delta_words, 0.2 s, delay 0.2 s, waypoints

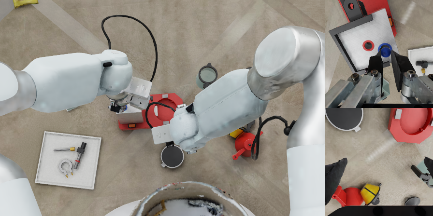R 69 1297 274, 2 98 21, -21 -20 96, 95. L -114 1254 334, 0 100 0, -30 0 -95, 13. Camera 1435, 0 97 25, 100 0 0

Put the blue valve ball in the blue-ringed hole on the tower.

R left 10 down 25 near 20 tipnear 1 ccw 17 tipright 4 L tipaway 0 close 13
